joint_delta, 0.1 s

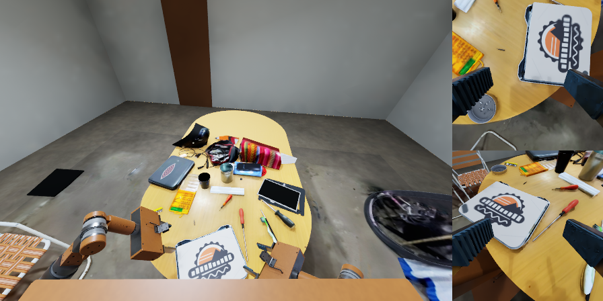R joints 90 -61 -121 -123 35 55 -10, 254 -115 140, 48 61 -63, 78 -63 -1, 88. L joints -90 -71 132 -143 -23 100 8, 315 218 165, 20 -43 -88, -91 -42 0, 88. Torso joints 261. Base. Camera 55 -1 820, 78 -1 -63, 0 -100 1

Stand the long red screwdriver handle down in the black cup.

B509496500
